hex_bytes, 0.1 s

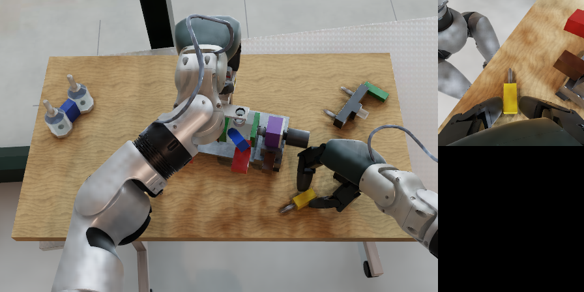R 116 701 277, -62 71 -33, -47 -1 88, 17, tips -25 66 122, -23 91 120, -53 37 50. L -1 580 412, 28 96 -2, 24 -5 97, 20, tips 17 67 118, 20 95 116, 49 35 46. Camera 803, -3 89 46, 100 3 0

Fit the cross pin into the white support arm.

7FC8007FB7FE804814FFF8008008008008008008008008008047FE80A800800800FFF800800800800800800800800800
